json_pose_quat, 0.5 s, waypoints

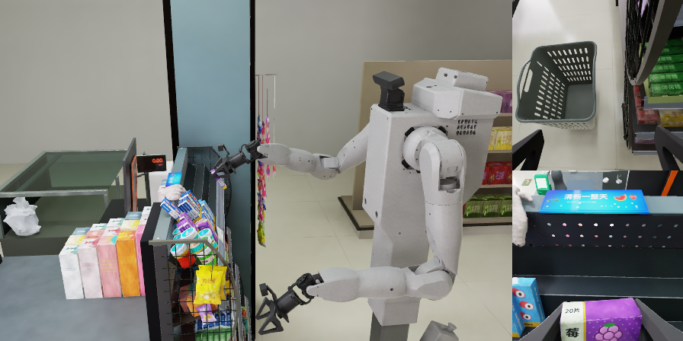R 727 -325 162, 87 -1 -49, -1 -100 0, 52. L 600 279 -161, 78 6 -62, -3 -99 -14, 89. Base. Camera 765 1519 846, -11 -93 -34, -99 12 0
{"right": {"position": [0.727, -0.325, 0.162], "rotation": [0.003, 0.863, -0.004, 0.505], "gripper": 0.052}, "left": {"position": [0.600, 0.279, -0.161], "rotation": [0.057, -0.898, 0.047, -0.433], "gripper": 0.089}, "base": [0.000, 0.000, 0.000]}

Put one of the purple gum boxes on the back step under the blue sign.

{"right": {"position": [0.808, -0.355, 0.155], "rotation": [0.010, 0.860, -0.009, 0.510], "gripper": 0.041}, "base": [0.000, 0.000, 0.001]}
